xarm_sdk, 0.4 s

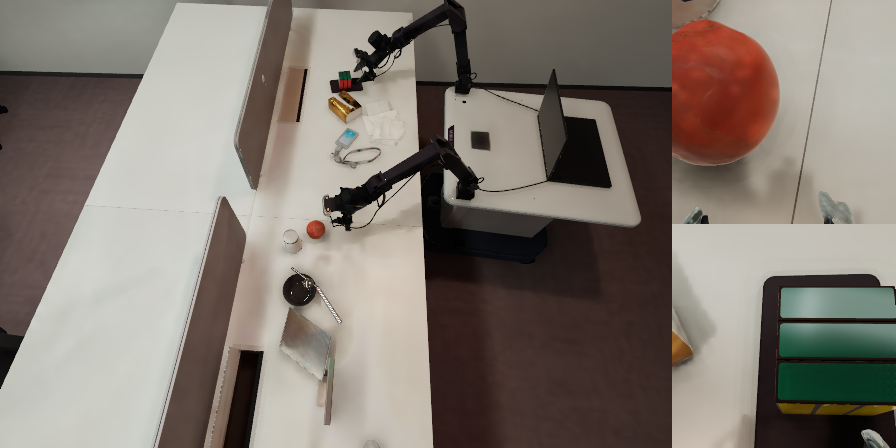R 515 -242 87, 67 22 -71, 29 -96 -3, 76. L 523 531 81, 63 7 -77, 24 -96 10, 44. Camera 421 1155 1258, 6 -45 -89, -99 -14 0
right.set_servo_cartesian([514.7, -242.4, 86.8, -177.5, -44.8, 15.0])
right.set_gripper_position(740)
left.set_servo_cartesian([523.0, 530.7, 81.3, 172.3, -38.6, 18.8])
left.set_gripper_position(425)

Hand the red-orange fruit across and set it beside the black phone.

right.set_servo_cartesian([514.7, -242.5, 86.8, -177.5, -44.8, 15.0])
right.set_gripper_position(755)
left.set_servo_cartesian([536.5, 555.5, 79.9, 177.6, -42.2, 16.4])
left.set_gripper_position(850)
